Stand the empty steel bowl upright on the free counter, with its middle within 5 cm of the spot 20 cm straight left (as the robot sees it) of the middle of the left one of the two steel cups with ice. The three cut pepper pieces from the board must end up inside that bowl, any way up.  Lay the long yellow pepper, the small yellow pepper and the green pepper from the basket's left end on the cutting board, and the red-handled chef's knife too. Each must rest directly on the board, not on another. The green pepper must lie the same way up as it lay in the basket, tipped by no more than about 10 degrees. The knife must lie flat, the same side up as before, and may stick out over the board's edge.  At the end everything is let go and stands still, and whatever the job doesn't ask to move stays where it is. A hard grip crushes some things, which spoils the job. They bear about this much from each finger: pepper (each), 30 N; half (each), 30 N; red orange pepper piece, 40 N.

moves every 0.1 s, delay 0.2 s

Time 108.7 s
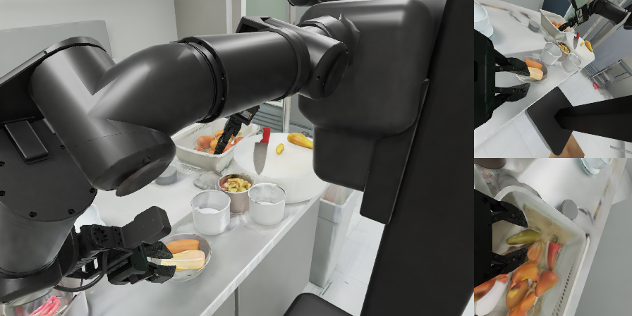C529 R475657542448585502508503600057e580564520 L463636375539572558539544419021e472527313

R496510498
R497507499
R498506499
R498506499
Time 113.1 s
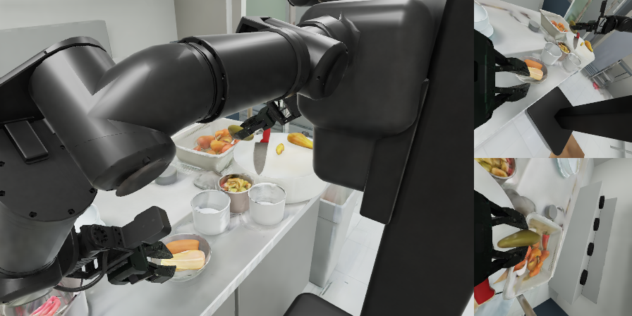C529 R500628530427558536534485593043e624552520 L463636375539572558539544419021e472527313

R531497481494509495500
R532498482494509495500
R532498484494509495500
R532499484494508495500
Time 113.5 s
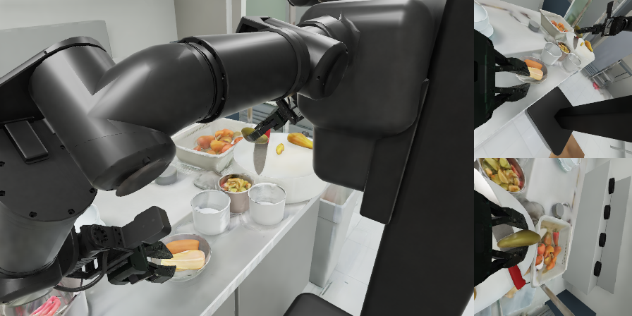C529 R513627523438566541547489588043e628546520 L463636375539572558539544419021e472527313

R533499485494508495500
R534501485494507495500
R535502485494506495500
R536504487494505495500
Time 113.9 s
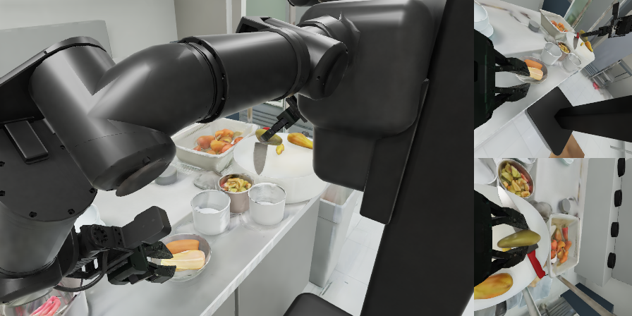C529 R526627517448574542557493582043e631540520 L463636375539572558539544419021e472527313

R537504488495505496500
R537507489494505496500
R536509488494504495500
R523506493497502496500
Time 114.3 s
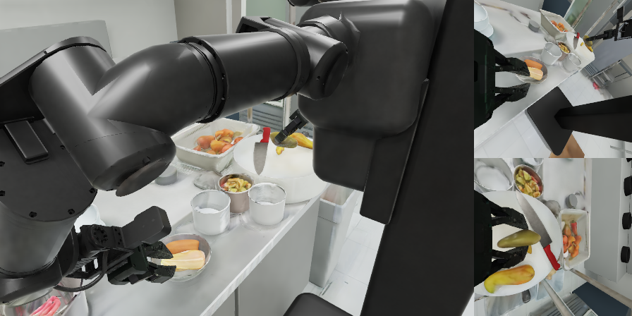C529 R539628512455580540563497578043e633531520 L463636375539572558539544419021e472527313

R517508494497501498500
R516510495496502499500
R518512496497502498500
R514509497498501498500
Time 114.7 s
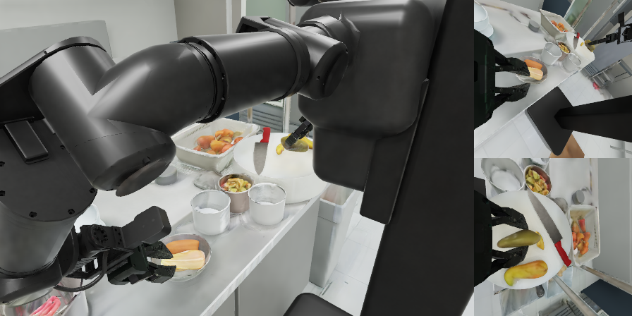C529 R548631509459583537565499576043e634525520 L463636375539572558539544419021e472527313

R508509498
R505508500498500500500
R503508500
R503506501
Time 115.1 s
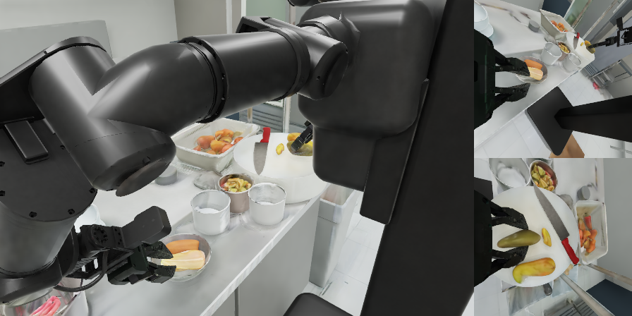C529 R553635508461585535566499575043e634524520 L463636375539572558539544419021e472527313

R502506500
R501505499
R502505499
R501505499498500500500
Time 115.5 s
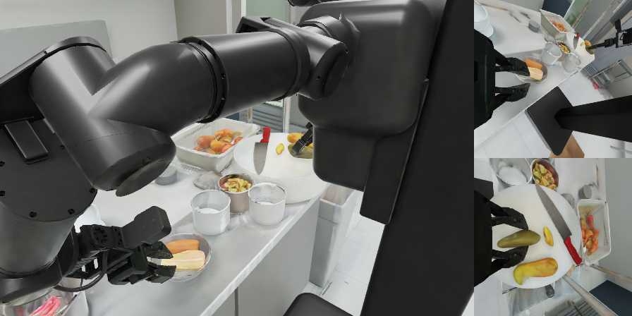C529 R554637508461586534566500575043e635525520 L463636375539572558539544419021e472527313

R501504499
hold
R499500502
R499500502
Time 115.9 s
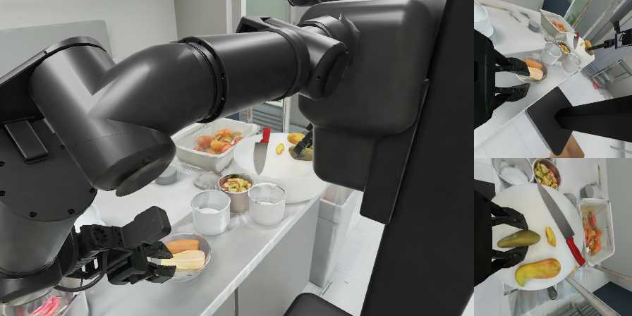C529 R555639507461586532566501575043e635525520 L463636375539572558539544419021e472527313

R499500502
R499499502
R499499502
R499500502
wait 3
R500500500501500500517
R500500500500500500517
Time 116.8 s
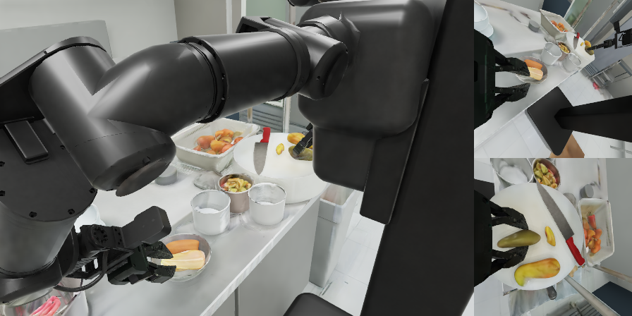C529 R555639508461586533566501575043e635525520 L463636375539572558539544419021e472527313

R500500498500500500514
R500499499500500500506
hold
hold
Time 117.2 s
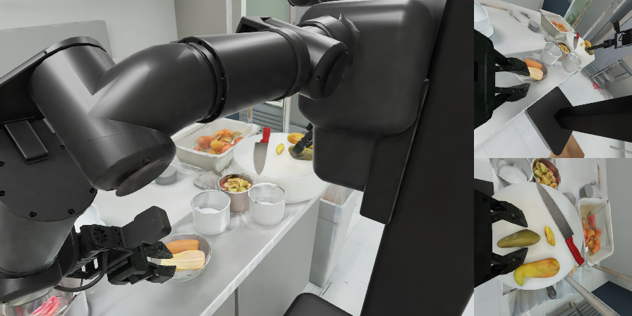C529 R555639508461586533566501575059e635525520 L463636375539572558539544419021e472527313

hold
hold
R501493499501501501500
R502485498503501501500
R504478496505503501500
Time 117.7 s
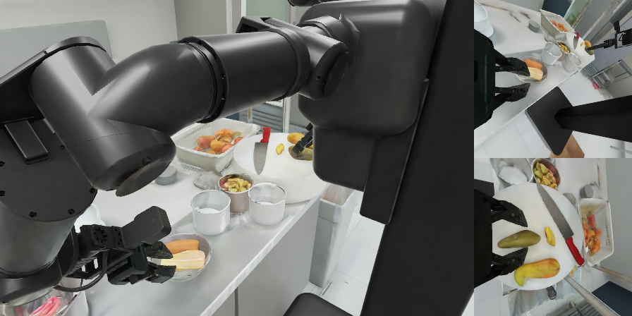C529 R554638508461586533566501575060e635525520 L463636375539572558539544419021e472527313

R503473496507504502500
R502472494508506503500
R502471494509507503500
R501476492509507502500
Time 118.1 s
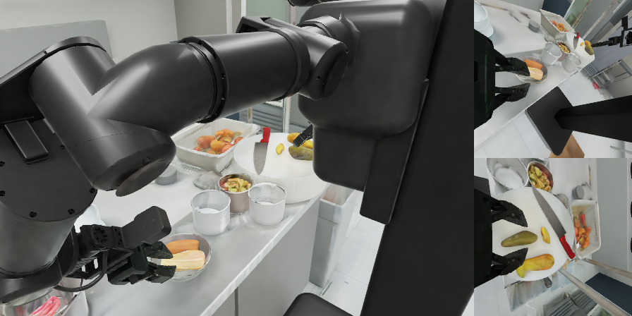C529 R555628508460581544570496571060e635524520 L463636375539572558539544419021e472527313

R500479493508506502500
R499490494504503501500
R499498495
R500501498
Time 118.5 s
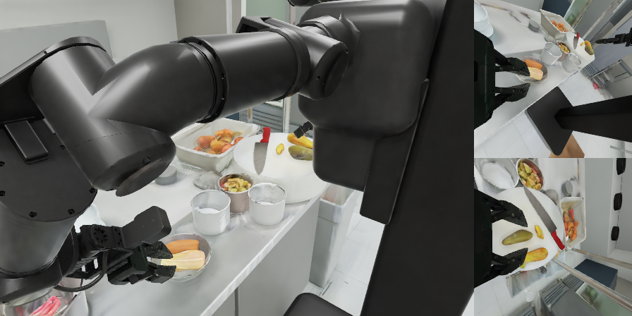C529 R556619507463573557576489564060e636530519 L463636375539572558539544419021e472527313

hold
hold
hold
hold
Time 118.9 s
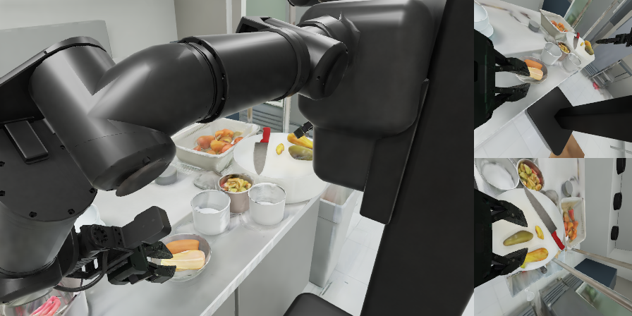C529 R555618506463573558576489564060e636531518 L463636375539572558539544419021e472527313

hold
hold
hold
hold
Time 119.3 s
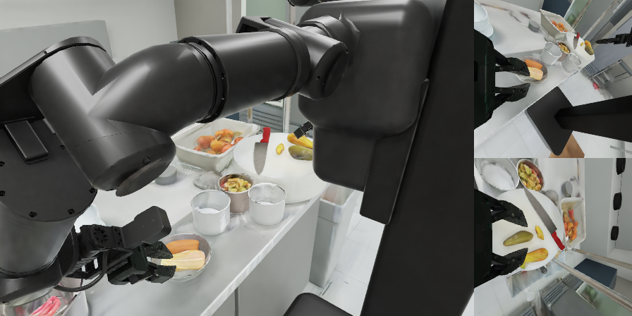C529 R555618506463573557576489564060e636531518 L463636375539572558539544419021e472527313

hold
hold
hold
hold
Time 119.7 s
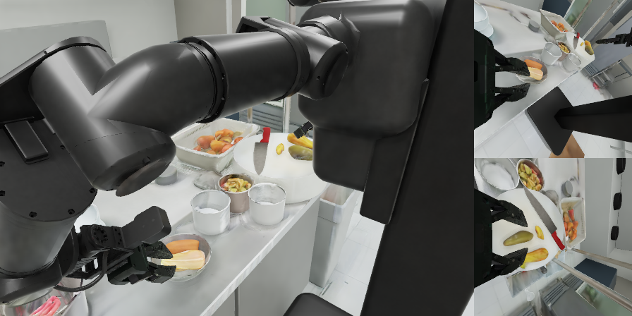C529 R555618506463573557576489564060e636531518 L463636375539572558539544419021e472527313

hold
hold
hold
hold
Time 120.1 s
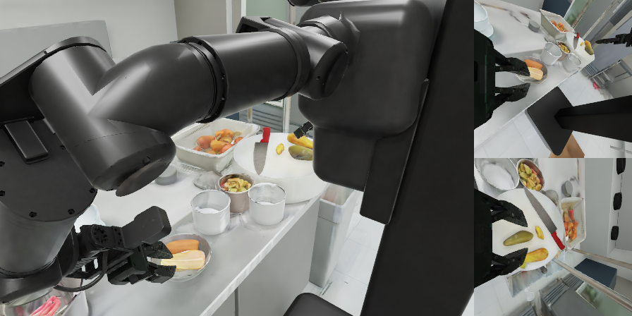C529 R555618506463573557576489564060e636531518 L463636375539572558539544419021e472527313

done
